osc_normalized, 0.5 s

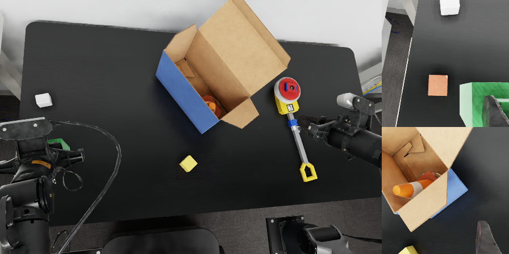R 291 -256 283, 58 22 -78, -8 -94 -33, 30. L 285 326 201, 49 2 -87, 8 -100 2, 18. Camera 163 197 850, 22 -27 -94, -12 -96 25

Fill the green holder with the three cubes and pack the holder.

[-0.161, -0.218, -0.010, -0.307, -0.062, 0.099, 0.40, 0.000, 0.000, 0.000, 0.000, 0.000, 0.000, 1.00]
